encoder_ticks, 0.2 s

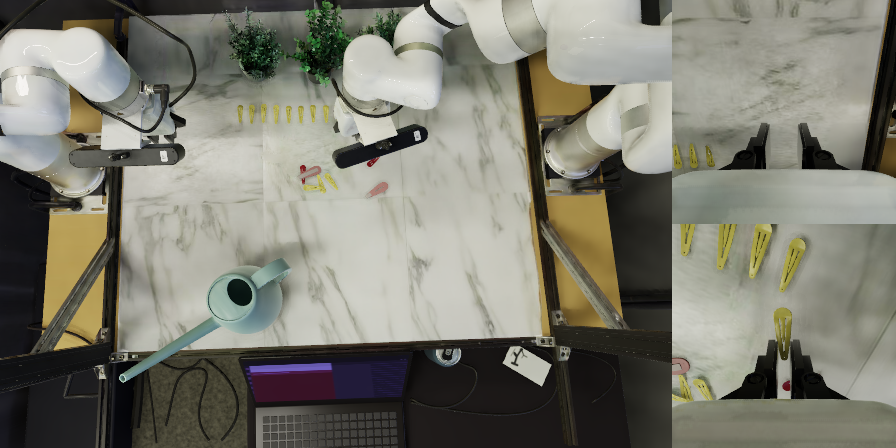R joints -5 14 -51 1 36 -114, 51 -73 53, 0 0 -100, 30 -95 0, 9. L joints 7 -51 -9 0 59 97, 29 316 126, 0 0 -100, 1 100 0, 23. Camera -310 -8 967, 17 -1 -98, -4 -100 0
1990,2207,1471,2060,2457,750,9,2133,1464,1949,2051,2716,3156,23

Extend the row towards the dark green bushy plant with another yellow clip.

1939,2219,1485,2061,2430,873,0,2133,1464,1949,2051,2716,3156,24
